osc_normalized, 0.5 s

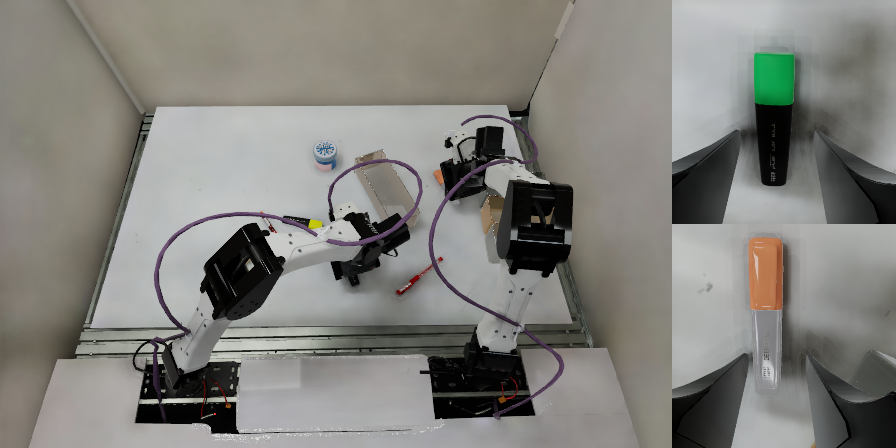R 468 -334 23, 53 18 -83, 33 -95 1, 46. L 255 -45 18, 44 16 -89, 31 -95 -2, 56. Camera -158 -5 929, 50 -1 -86, -2 -100 0

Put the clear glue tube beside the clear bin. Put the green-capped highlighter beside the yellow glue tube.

[-0.002, -0.001, -0.001, -0.003, -0.003, 0.000, -0.11, 0.000, -0.002, 0.007, -0.003, 0.004, 0.002, -0.38]
